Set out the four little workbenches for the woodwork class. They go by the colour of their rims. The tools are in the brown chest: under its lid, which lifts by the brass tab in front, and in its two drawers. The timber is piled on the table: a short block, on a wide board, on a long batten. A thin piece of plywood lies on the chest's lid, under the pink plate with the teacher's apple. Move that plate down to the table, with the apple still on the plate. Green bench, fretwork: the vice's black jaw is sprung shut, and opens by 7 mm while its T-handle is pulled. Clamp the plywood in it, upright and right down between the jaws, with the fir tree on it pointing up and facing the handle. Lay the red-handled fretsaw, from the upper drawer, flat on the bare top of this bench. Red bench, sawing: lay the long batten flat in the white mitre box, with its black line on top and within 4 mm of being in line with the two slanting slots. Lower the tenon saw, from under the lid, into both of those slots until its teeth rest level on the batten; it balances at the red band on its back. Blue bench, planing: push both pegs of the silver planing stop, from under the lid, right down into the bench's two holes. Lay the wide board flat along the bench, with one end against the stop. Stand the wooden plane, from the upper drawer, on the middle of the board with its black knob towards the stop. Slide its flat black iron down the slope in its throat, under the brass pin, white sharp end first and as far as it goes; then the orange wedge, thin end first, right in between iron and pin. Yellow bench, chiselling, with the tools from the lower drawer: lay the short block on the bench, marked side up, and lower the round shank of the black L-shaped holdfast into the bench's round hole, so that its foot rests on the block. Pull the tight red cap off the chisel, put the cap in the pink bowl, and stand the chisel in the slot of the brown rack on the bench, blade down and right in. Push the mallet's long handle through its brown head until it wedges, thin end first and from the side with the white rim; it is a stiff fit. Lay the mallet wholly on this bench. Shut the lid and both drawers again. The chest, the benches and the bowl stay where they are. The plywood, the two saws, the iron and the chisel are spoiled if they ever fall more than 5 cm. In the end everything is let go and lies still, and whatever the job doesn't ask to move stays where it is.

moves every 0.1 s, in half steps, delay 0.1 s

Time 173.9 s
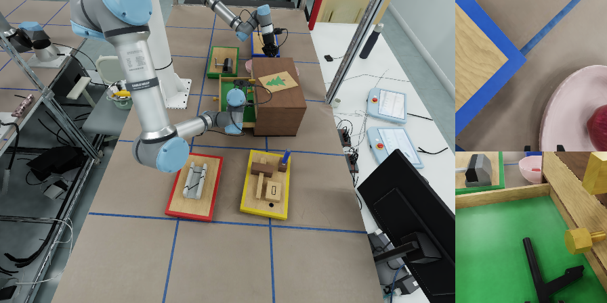C555 R516730493514574566598500478030 L572739607530589466561455435030

R502506508
R502506508
R502506506
R502506506
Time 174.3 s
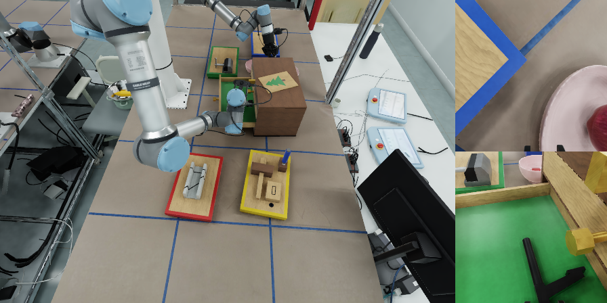C555 R516731494514574566598500478030 L572739607530589466561455435030

R502506506
R502506506
R502504506
R502504506
